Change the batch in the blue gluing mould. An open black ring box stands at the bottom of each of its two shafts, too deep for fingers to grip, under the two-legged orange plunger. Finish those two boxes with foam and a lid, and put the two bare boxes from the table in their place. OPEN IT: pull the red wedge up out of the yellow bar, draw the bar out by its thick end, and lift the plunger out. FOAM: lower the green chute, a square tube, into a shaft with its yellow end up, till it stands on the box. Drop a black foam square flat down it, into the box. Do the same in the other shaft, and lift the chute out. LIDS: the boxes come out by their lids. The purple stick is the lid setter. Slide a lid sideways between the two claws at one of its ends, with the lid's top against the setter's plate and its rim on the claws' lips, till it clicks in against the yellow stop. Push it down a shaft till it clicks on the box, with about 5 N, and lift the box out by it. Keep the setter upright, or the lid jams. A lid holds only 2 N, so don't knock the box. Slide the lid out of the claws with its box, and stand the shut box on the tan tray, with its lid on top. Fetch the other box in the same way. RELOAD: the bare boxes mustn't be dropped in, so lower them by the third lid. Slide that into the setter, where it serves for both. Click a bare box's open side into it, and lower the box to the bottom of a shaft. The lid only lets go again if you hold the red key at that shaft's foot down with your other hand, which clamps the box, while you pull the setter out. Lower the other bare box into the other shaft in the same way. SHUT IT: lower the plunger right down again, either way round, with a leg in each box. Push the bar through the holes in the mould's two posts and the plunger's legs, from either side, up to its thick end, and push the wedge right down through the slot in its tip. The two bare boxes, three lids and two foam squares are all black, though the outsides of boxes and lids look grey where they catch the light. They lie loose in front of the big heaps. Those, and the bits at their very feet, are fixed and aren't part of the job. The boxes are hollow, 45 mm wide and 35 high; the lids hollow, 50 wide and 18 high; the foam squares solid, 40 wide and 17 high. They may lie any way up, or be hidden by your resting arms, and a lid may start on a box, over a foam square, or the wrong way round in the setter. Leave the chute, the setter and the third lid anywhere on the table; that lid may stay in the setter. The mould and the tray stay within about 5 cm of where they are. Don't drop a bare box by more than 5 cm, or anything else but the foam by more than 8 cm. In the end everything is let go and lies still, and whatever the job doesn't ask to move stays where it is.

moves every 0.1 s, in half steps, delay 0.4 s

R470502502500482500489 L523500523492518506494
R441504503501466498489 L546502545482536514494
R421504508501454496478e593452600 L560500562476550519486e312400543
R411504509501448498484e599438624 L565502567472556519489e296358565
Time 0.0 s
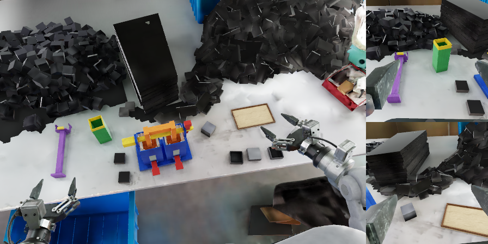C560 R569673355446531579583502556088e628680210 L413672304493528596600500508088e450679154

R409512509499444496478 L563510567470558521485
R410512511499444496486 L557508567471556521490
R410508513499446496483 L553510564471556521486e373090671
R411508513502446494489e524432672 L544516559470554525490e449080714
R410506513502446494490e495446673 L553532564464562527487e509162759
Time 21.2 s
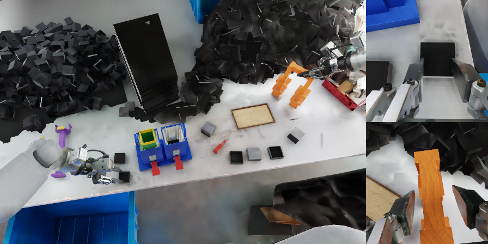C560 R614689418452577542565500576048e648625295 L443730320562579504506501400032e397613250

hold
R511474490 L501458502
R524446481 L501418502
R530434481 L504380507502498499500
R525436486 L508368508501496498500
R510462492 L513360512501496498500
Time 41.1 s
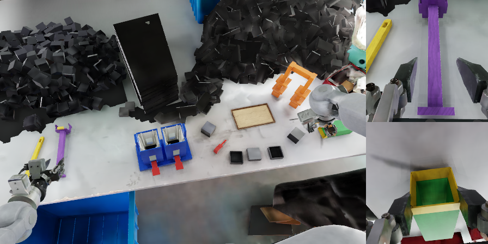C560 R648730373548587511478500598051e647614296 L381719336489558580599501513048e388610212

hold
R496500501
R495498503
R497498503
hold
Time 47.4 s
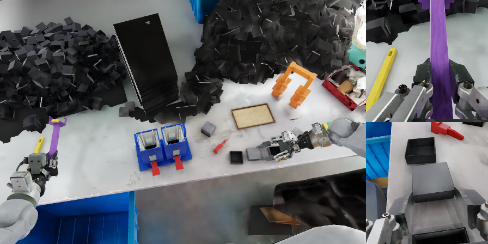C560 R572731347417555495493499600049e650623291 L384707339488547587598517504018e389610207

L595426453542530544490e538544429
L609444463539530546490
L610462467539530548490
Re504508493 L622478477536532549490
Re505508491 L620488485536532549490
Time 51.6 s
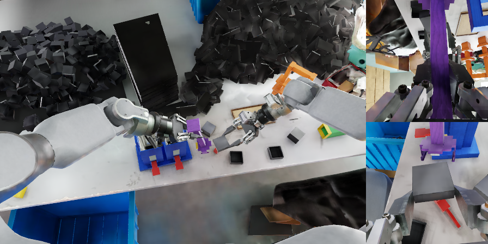C560 R537712351430567475465499594049e641625304 L515686348580559511491494599018e426583275

R488496505
R493496502501514502490
R492496498505530503490
R495496486503532503490 L501502496
R494498484501528502490 L502502494
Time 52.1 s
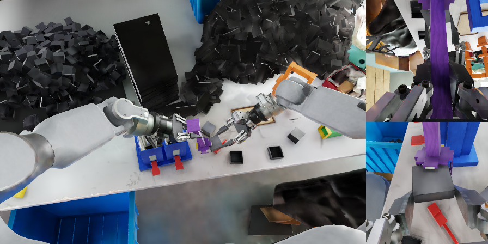C560 R531712351430567474465500594049e639625306 L514686348580559511491494599018e426583275

R487500486504520499490 L502502494
R481500485508514494490 L503500495
R473502486506508493490 L505500495
R468502489503504495490 L505498497
R464504495e488516513
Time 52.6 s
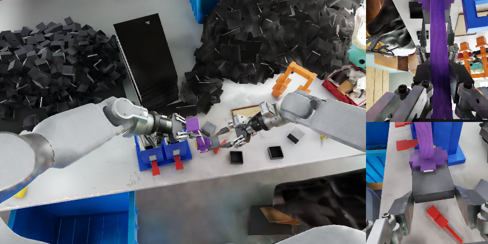C560 R529712351426567493487496599049e645624299 L514686348579560512491493599018e426583275

R460504495503500497490e485518519 L501496502
R474502497502500494490
R486498498503500490490
R498496501502500492490
R498496501
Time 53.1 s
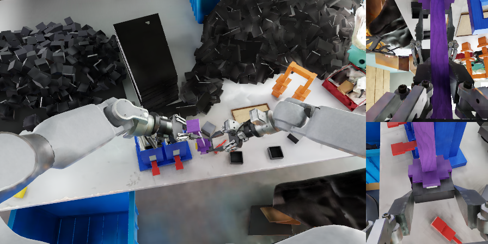C560 R523714349429571499492493599049e645625298 L514686347580560511491494599018e426583275

hold
hold
hold
R498498499500498500520
R498498499500500500520
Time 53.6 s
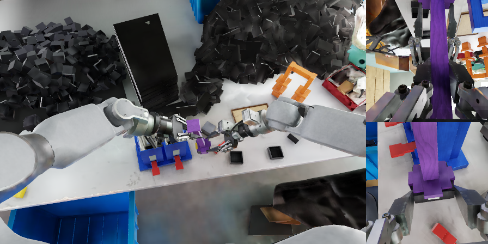C560 R521714349433574500492493599049e644626300 L514686347580559511491494599018e426583275

R500500500500500500516
R504504499500500500505 Le485516496
R531496500 L486490496e477508486
R559490503 L477478492
R559482512492494498500 L484442481499498502490
R541478515488486499500 L496412470497496505490
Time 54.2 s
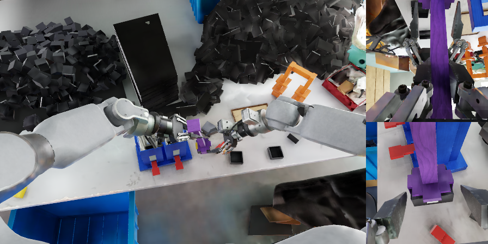C560 R520713349433574500492492599067e644625300 L515686347580560511492494599018e426583274

R523472529484480500500 L505384464498496506490
R514472531480474499500 L508374461500498506490
R505474535482478499500 L492378475497496510490
R504480532486484498500 L475384491496492514490
R503490519492492498500 L448420532496488515490
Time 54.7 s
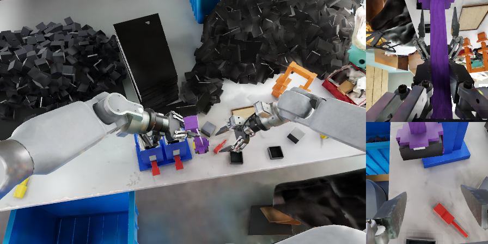C560 R530710348433574492486498599067e646624298 L512676344579560511490495599018e422577267

R499496512 L428452559495486517490
L415486577493484519490
L417498579495484519490
L441534557497488512490
L467562530498494506490
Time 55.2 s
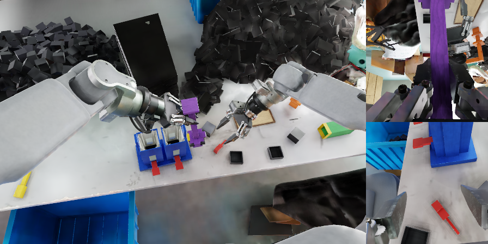C560 R532705353438572470469513594067e636624309 L509649340573568512485499599018e424561252

L484580506
L493574502
L494546498
L495520497
L496502501
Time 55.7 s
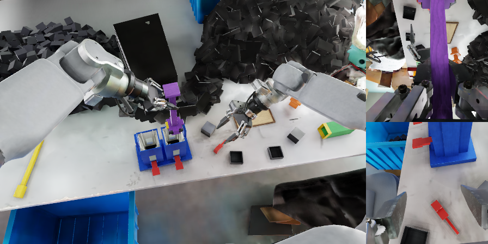C560 R532705353438572469469513594067e635624309 L494654354563576516475500597018e428562258

L496502501
L496502501
hold
hold
hold
hold
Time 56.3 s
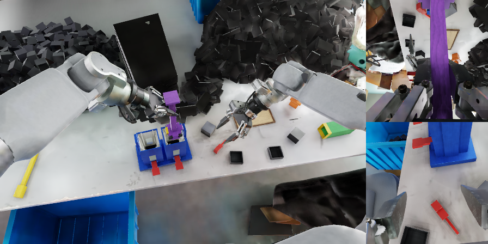C560 R532705353438572469469513594067e635624309 L493662354563576515475501597018e427565261

hold
L501518502
L501534502
L502542499
L501540498
L501544498
L499550498
L499566496
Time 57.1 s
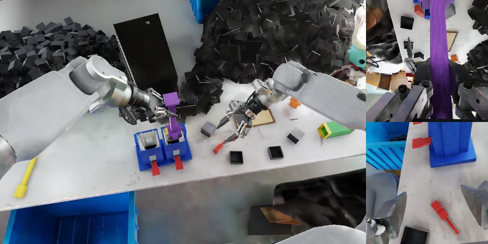C560 R532705353438572469469513594067e635624309 L493665355563576516475500597018e426567262

L499578496
L499582498
L499576498e489546526
L499560498e489540518
L501542498
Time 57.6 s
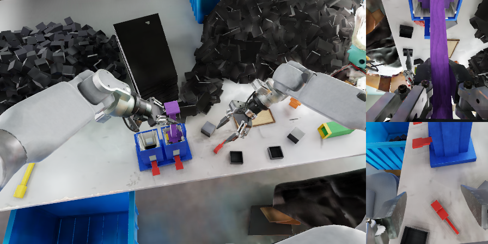C560 R532705353438572469469513594067e635624309 L493677354563576516475500597018e426572266

L500532500
L500532500
L500522500
L500512500
L499510498
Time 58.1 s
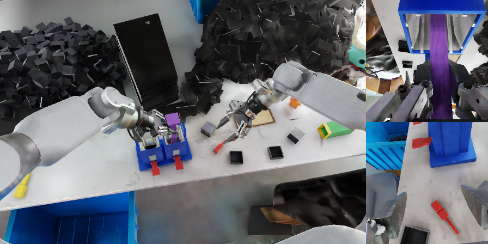C560 R532705353438572469469513594067e635624309 L493692354563576516475501597018e424580271

L499510498
L499510498
L499510498
L499510498
L499510498
L499510498
L499510498
L499510498
L499510498
L499510498
L499490498
L499470498
L500430500
L500402500
L502378501
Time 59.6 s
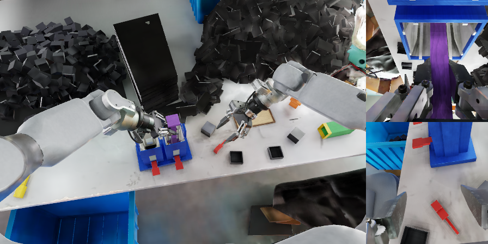C560 R532705353438572469469513594067e635624309 L493694354563576516475500597018e424582272

L501370502
L503368503
L501370504
L514390504501500496490
L526410503500498494490
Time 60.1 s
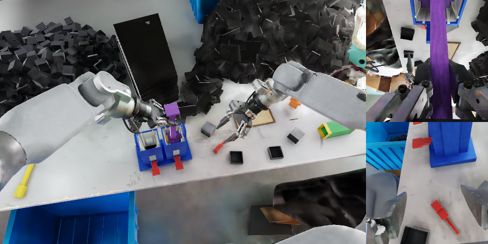C560 R532705353438572469469513594067e635624309 L493674354563577515475502597018e425572265

L557438495498494485490
L583450493496492476490
L578500486494496478490
L559540489496496482490
L538590490495496486490
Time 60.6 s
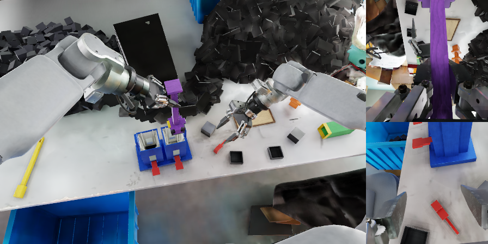C560 R532705353438572469469513594067e635624309 L497647354566574516473503596018e426563258

L525616490495498488490
L513632491494498492490
L508632492495498495490
L508608492
L506588493497500497490
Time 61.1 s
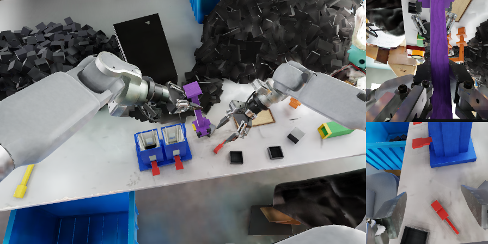C560 R532705353438572469469513594067e635624309 L512654353576563518470509595018e424568261

L502544499
L498520499
hold
hold
hold
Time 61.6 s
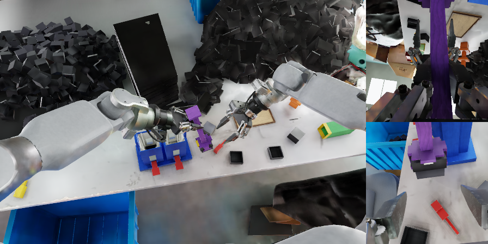C560 R532705353438572469469513594067e635624309 L514678352578560518469513594018e423581270

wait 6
R474508489501500502500
R446516477501502504500
R440518467
R453514473
R471506484
R482504489
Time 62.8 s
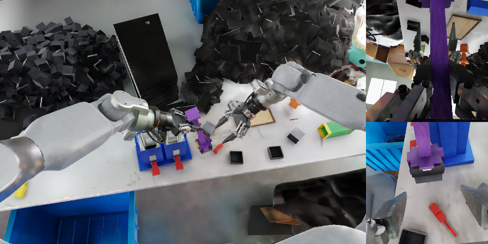C560 R531705354437572471470512595067e635624309 L514681352578560517469513594018e423582271

R493502494500498500468
R497502495500498500468
R499502498500500500476
R501502498500500500487
R501502498500500500487
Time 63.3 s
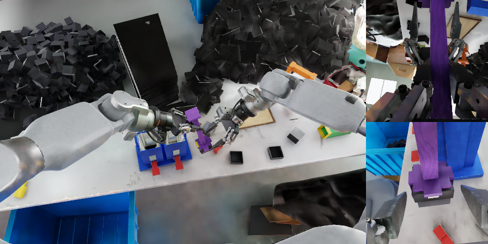C560 R521708349436571471469512594067e633626311 L514681352578560517469513594018e423582271

R501502498500500500487
R506500500
R512498503501500496490
R521494508
R528492512502500494490
R533492515
R531494515501500496490e508502492
R522496510
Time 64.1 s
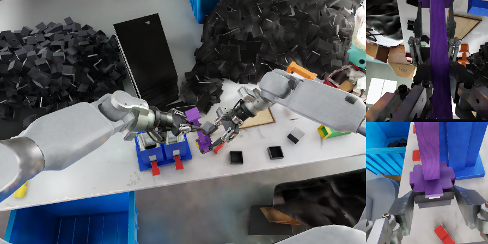C560 R521708349437572470469512594049e633626311 L514681352578560517469513594018e423582271

R509498506
R503500503
hold
hold
hold
